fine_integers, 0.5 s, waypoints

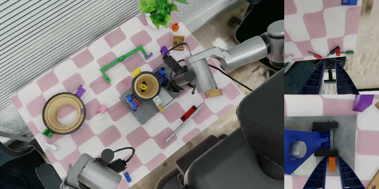R 337 -95 30, 26 5 -96, 6 -100 -3, 23. L 212 391 125, 2 25 -97, -99 11 1, 23. Camera 153 208 1120, 20 -15 -97, -59 -81 0
33686,-9503,2980,-30748,-932,-4086,2255,21163,39129,12522,-19658,21957,2559,2317

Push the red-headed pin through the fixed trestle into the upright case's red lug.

32668,-9648,6450,-30732,-946,-4083,2208,21164,39120,12524,-19667,21931,2571,2330
